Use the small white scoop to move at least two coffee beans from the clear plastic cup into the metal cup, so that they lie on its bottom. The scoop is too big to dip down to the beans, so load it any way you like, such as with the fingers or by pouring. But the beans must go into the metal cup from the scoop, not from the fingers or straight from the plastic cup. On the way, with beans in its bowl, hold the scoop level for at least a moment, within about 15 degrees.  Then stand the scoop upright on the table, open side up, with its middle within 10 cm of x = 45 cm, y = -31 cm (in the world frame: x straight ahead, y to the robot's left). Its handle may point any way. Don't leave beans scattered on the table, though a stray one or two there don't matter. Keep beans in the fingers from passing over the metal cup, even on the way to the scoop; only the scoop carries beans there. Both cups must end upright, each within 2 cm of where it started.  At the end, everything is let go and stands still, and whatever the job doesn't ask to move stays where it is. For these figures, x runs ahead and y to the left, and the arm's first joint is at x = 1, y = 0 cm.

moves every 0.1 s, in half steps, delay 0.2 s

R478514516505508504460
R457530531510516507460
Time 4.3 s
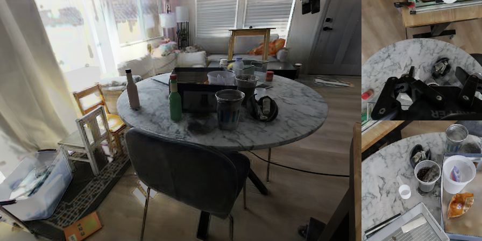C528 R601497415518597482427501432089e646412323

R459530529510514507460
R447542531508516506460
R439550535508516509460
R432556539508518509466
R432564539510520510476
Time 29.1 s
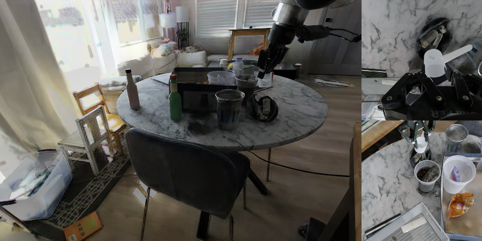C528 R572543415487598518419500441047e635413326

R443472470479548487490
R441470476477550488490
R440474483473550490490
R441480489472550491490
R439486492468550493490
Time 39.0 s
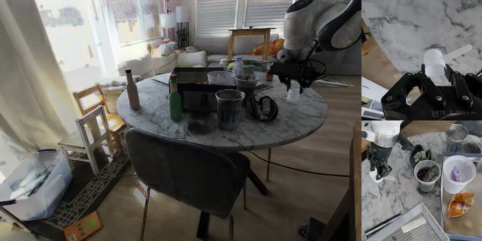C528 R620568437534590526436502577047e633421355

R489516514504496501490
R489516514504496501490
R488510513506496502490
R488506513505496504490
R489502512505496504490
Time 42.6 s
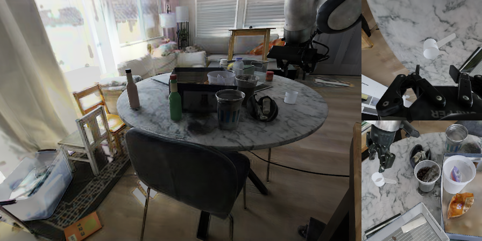C528 R615552436533590529435500576068e635416341

R499504504
R499504504
R498504503
R496504505
R496504505
R498504503
R498504503
R496504505
R496504505
R496502505
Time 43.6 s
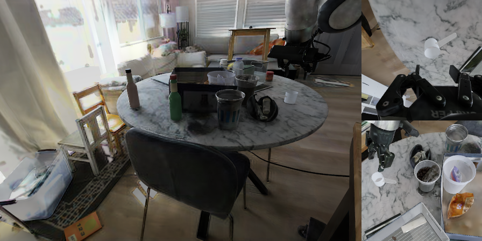C528 R616552436534590528435500576068e635415340

R496500505
R496500505
R498500503
hold
hold
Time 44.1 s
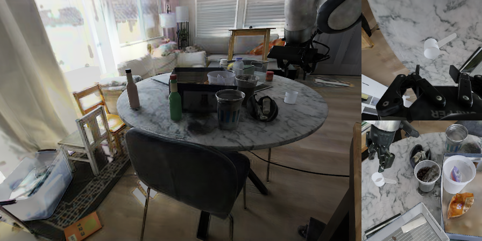C528 R616552436534590528435501576068e635415341

hold
hold
hold
hold
hold
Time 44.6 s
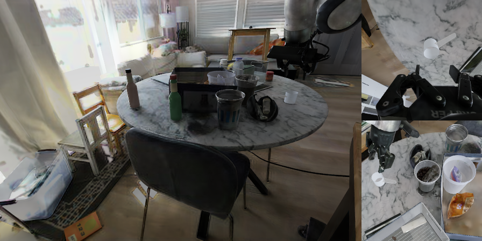C528 R616552436534590528435501576068e635416341

done
